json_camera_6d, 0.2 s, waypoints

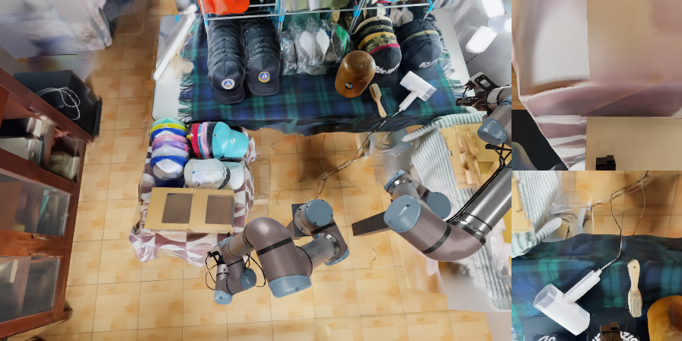R 796 -267 1086, -1 -19 98, -100 5 0, 0. L -135 322 1374, 0 -67 75, -100 1 1, 0. Camera 1456, 0 -31 -95
{"right": {"position": [0.796, -0.267, 1.086], "rotation": [0.051, 0.981, 0.188, -0.999, 0.052, 0.001], "gripper": 0.000}, "left": {"position": [-0.135, 0.322, 1.374], "rotation": [0.012, 0.746, 0.666, -1.000, 0.009, 0.008], "gripper": 0.000}}

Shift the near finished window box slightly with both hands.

{"right": {"position": [0.796, -0.267, 1.086], "rotation": [0.051, 0.981, 0.188, -0.999, 0.052, 0.001], "gripper": 0.000}, "left": {"position": [-0.136, 0.320, 1.376], "rotation": [0.013, 0.746, 0.666, -1.000, 0.010, 0.008], "gripper": 0.000}}
